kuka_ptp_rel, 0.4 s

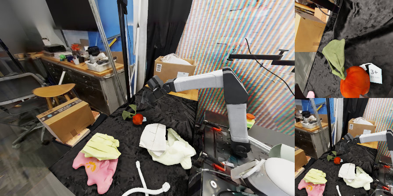R joints 5 118 93 -25 -2 63, 528 93 124, 64 10 -76, -62 -51 -59, 51. Camera 233 469 548, 46 -68 -57, -81 -58 4

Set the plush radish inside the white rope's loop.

PTP_REL {A1 -1.88, A2 3.75, A3 6.20, A4 -3.15, A5 -5.34, A6 -9.81}
GRIP(51.9)
